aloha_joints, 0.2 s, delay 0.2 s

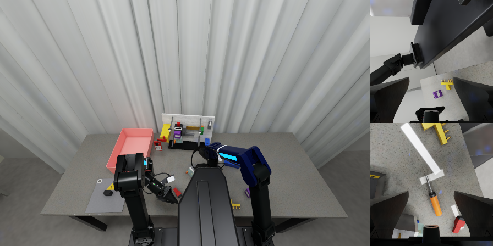R joints 29 122 80 -61 -4 -32, 273 -68 114, -26 0 -96, -85 48 23, 73. L joints 6 109 48 -82 46 65, 137 138 201, -48 -78 -41, 25 33 -91, 72. Camera -105 74 996, 70 1 -72, -1 -100 -1
[0.099, 1.904, 0.839, -1.430, 0.801, 1.134, 0.86, 0.512, 2.123, 1.396, -1.066, -0.066, -0.550, 0.87]

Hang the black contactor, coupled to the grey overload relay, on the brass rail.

[0.099, 1.904, 0.839, -1.430, 0.801, 1.134, 0.88, 0.439, 2.283, 1.642, -1.158, 0.060, -0.404, 0.88]
